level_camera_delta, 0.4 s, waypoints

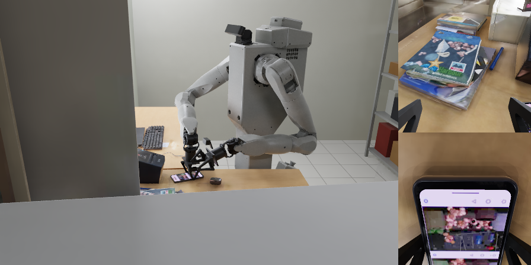R -46 862 1691, 0 100 0, 37 0 -93, 80. L -13 726 1536, -88 33 -34, -35 2 94, 89. Camera 867, 0 34 94, 100 0 0

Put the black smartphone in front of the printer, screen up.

R499500499500500500464 L500503500
